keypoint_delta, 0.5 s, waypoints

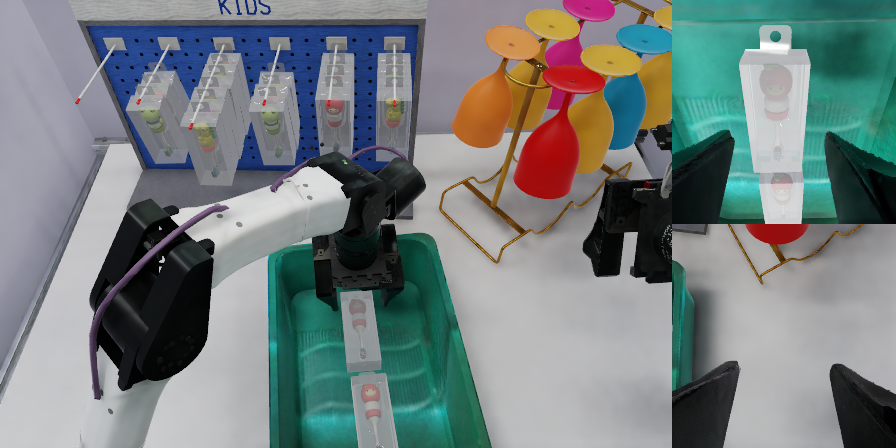R 301 481 373, -6 54 84, 100 2 6, 66. L 4 678 433, -1 97 23, 100 -1 8, 69. Camera 751, -3 76 65, 100 4 0

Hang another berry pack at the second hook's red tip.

R501497499496499501504497503 L500513499500503499491499498
